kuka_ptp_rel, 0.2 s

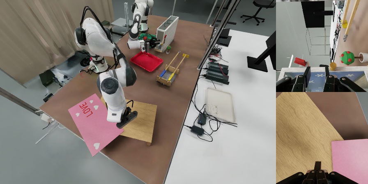R joints -28 48 -15 -60 13 106 -18, 620 -971 196, 0 2 -100, -39 -92 -2, 0. L joints -69 71 -9 -53 84 67 -36, 465 -6 186, 76 65 -1, -2 0 -100, 32. Camera 846 -1158 864, -30 51 -81, 87 48 -2

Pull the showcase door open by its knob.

L: PTP_REL {A1 1.22, A2 -0.13, A3 0.13, A4 -2.06, A5 -0.04, A6 1.40, A7 -2.01}
L: GRIP(41.5)
